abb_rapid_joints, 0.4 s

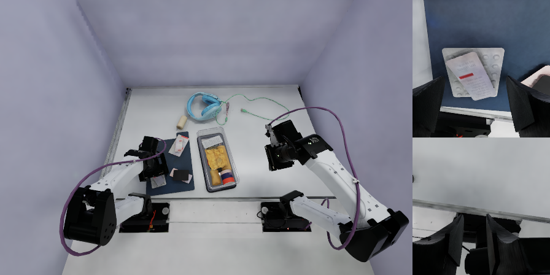R joints 22 57 54 -69 3 10, 154 -244 152, 29 6 -96, 21 -98 0, 29. L joints -10 66 29 -41 -6 -27, 161 279 18, 21 7 -98, 32 -95 0, 79. Camera -114 37 846, 51 0 -86, 0 -100 0
T_ROB_R: MoveAbsJ [22.5,57.5,53.7,-69.1,3.3,9.9], vmax, fine, tool0;
T_ROB_R: g_MoveTo 28.9;
T_ROB_L: MoveAbsJ [-9.6,66.1,28.9,-41.1,-5.7,-27.4], vmax, fine, tool0;
T_ROB_L: g_MoveTo 79.0;

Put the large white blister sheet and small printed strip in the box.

T_ROB_R: g_MoveTo 28.0;
T_ROB_L: MoveAbsJ [-9.9,67.2,28.5,-39.9,-6.3,-27.4], vmax, fine, tool0;
T_ROB_L: g_MoveTo 59.5;
